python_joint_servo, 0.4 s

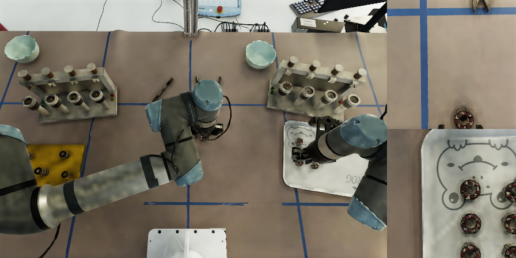R joints 35 -93 111 -69 113 74, 350 -411 53, 0 0 -100, -18 -98 0, 39. L joints -27 -151 -67 -95 -108 -70, 448 -56 45, 0 1 -100, -2 -100 -1, 39. Camera 186 -21 802, 35 0 -93, 0 -100 0
right.servo_j([0.610, -1.618, 1.937, -1.213, 1.976, 1.293])
right.gripper.move(0.039)
left.servo_j([-0.470, -2.633, -1.166, -1.664, -1.886, -1.219])
left.gripper.move(0.039)

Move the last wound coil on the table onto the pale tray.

right.servo_j([0.582, -1.310, 1.949, -1.523, 1.960, 1.252])
left.servo_j([-0.508, -2.310, -1.652, -1.493, -1.910, -1.193])
